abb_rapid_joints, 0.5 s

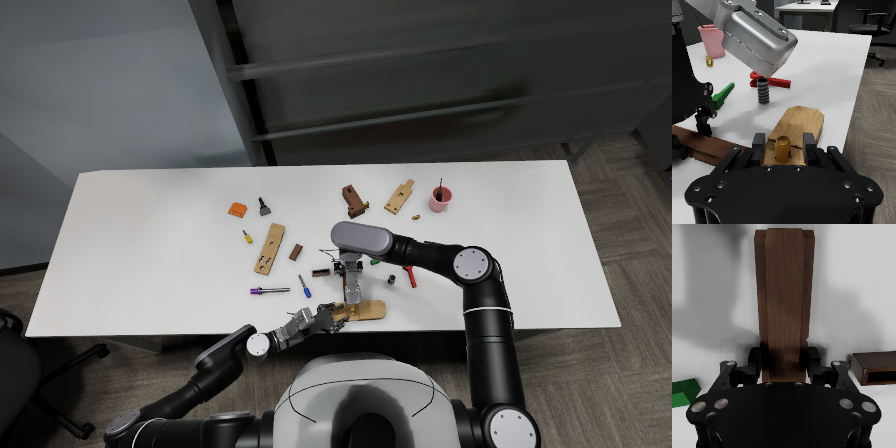R joints 89 6 -117 -68 -7 -27 58, 432 -1 14, 0 1 -100, -2 100 1, 37. L joints -4 61 54 -114 -33 -9 -14, 292 24 69, 37 -89 -25, -92 -38 -1, 31. Camera 59 29 1159, 43 0 -90, -5 -100 -2
T_ROB_R: MoveAbsJ [89.0,6.0,-117.1,-68.3,-6.5,-26.8,58.5], vmax, fine, tool0;
T_ROB_R: g_MoveTo 37.3;
T_ROB_L: MoveAbsJ [-4.0,61.1,54.4,-114.1,-32.9,-9.1,-14.4], vmax, fine, tool0;
T_ROB_L: g_MoveTo 30.6;

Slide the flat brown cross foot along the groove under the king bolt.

T_ROB_R: MoveAbsJ [95.6,17.4,-114.2,-78.7,-4.7,-30.2,56.5], vmax, fine, tool0;
T_ROB_R: g_MoveTo 0.0;
T_ROB_L: MoveAbsJ [-5.0,60.5,54.4,-112.3,-27.1,-12.7,-14.0], vmax, fine, tool0;
T_ROB_L: g_MoveTo 31.5;
